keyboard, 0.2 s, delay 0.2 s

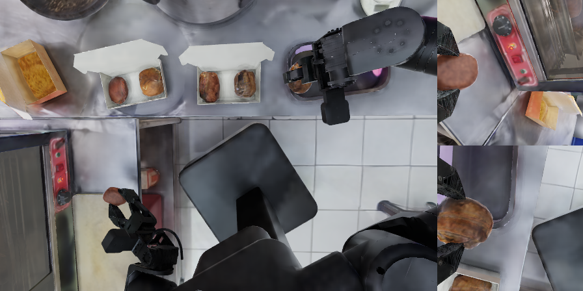R 194 752 104, 0 100 1, -98 0 -21, 57. L -351 756 -252, -70 58 41, 53 5 84, 40. Camera 875, -5 99 -12, 100 5 0

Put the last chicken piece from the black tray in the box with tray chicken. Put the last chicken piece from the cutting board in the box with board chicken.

R> a35 f3 s5 e2 x6 L> d12 r1 w52 e8 j1 x6
